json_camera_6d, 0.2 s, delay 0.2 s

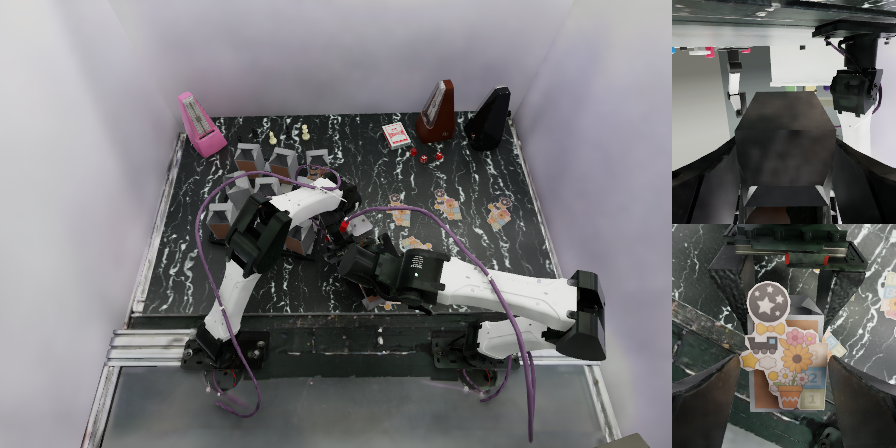R 71 112 825, -25 -13 96, 87 -47 16, 72. L 66 124 891, 42 90 13, 88 -44 17, 62. Camera 956, -3 -48 -88
{"right": {"position": [0.071, 0.112, 0.825], "rotation": [-0.426, -0.876, -0.226, 0.870, -0.465, 0.164], "gripper": 0.072}, "left": {"position": [0.066, 0.124, 0.891], "rotation": [-0.209, -0.047, 0.977, 0.882, -0.441, 0.168], "gripper": 0.062}}

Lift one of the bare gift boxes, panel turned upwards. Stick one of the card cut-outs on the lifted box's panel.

{"right": {"position": [0.070, 0.111, 0.830], "rotation": [-0.426, -0.880, -0.212, 0.873, -0.461, 0.159], "gripper": 0.068}, "left": {"position": [0.066, 0.124, 0.891], "rotation": [-0.208, -0.049, 0.977, 0.883, -0.440, 0.166], "gripper": 0.058}}
